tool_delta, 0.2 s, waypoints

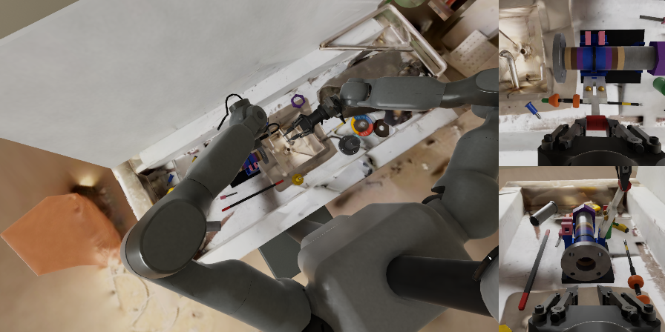R 160 895 290, -72 57 -39, -48 0 88, 28. L -37 814 264, -8 99 15, -88 0 -48, 27. Camera 1069, 0 98 18, 100 0 0

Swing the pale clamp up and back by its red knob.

R500500500500500500501 L500500500500500500519
